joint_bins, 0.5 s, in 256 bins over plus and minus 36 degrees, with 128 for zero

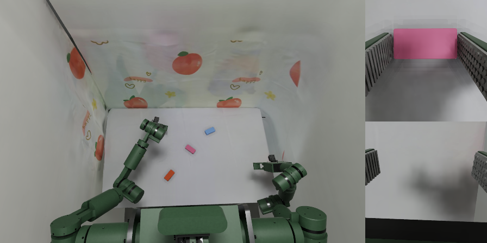R joints 122 -86 72 134 17 -145 -150, 321 -417 129, 31 3 -95, 4 -100 -2, 85. L joints -120 -115 117 -70 13 85 -16, 615 155 18, 39 -11 -92, -28 -96 0, 62. Camera 41 21 1271, 43 -1 -90, -3 -100 0

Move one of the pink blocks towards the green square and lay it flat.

128 128 128 128 128 128 128 255 126 127 128 125 127 133 129 169
